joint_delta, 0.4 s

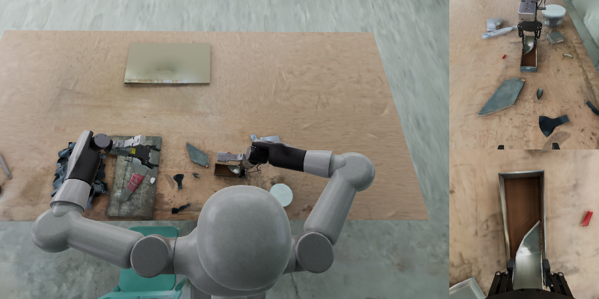R joints 95 34 -119 -103 71 50 15, 361 -66 46, 3 20 -98, 99 -17 0, 40. L joints -98 72 118 -74 -50 -14 -76, 392 328 160, -1 -70 -71, -100 1 0, 69. Camera 55 36 1179, 34 -2 -94, -2 -100 2

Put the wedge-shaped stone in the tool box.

R505504495505493494510488 L500500500500500500500501
